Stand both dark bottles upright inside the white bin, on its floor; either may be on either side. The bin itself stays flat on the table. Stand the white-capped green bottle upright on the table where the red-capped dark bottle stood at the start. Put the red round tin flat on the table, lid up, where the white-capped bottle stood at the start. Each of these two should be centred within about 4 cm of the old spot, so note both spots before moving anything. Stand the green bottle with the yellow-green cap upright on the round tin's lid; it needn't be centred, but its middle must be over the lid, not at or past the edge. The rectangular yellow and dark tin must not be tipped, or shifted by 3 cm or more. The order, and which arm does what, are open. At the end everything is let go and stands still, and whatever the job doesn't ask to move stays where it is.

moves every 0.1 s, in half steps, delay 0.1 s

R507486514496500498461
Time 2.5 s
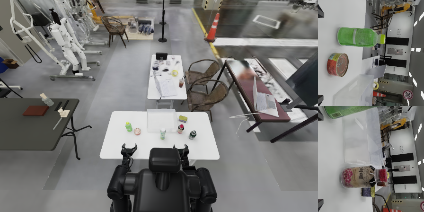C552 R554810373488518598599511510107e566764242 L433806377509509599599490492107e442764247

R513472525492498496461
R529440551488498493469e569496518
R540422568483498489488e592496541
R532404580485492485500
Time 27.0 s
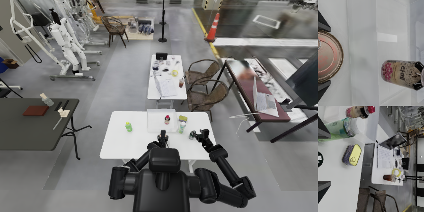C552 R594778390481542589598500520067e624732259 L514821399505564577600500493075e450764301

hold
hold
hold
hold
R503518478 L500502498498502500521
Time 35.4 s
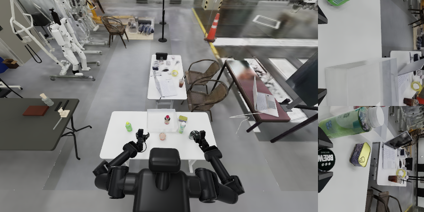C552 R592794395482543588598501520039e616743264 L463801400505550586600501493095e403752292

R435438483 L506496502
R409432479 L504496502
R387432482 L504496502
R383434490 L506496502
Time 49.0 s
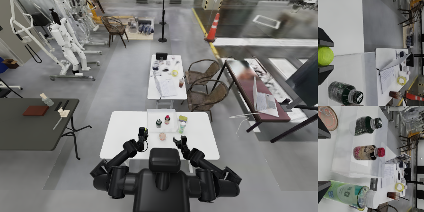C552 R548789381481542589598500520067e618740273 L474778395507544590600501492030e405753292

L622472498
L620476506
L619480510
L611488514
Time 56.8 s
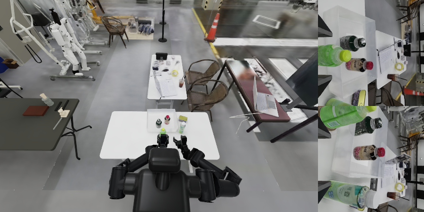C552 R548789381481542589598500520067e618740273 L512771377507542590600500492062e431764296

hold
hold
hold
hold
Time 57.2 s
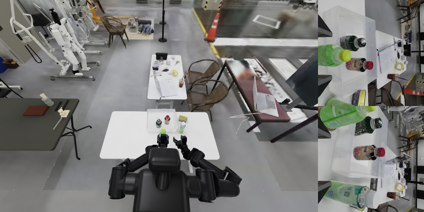C552 R548789381481542589598500520067e618740273 L513771377507543590600500492062e431764296

done
